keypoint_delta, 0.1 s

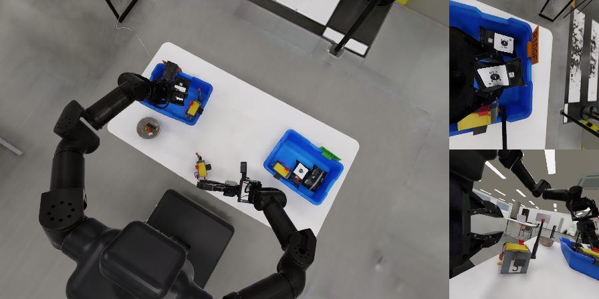R -112 1025 27, -98 9 15, 13 96 23, 40. L -230 1074 485, 17 90 40, 91 1 -42, 63. Camera 1152, 0 98 17, 100 0 0

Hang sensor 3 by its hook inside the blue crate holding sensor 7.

R500500500500495499501504501 L502495503465497520540498485
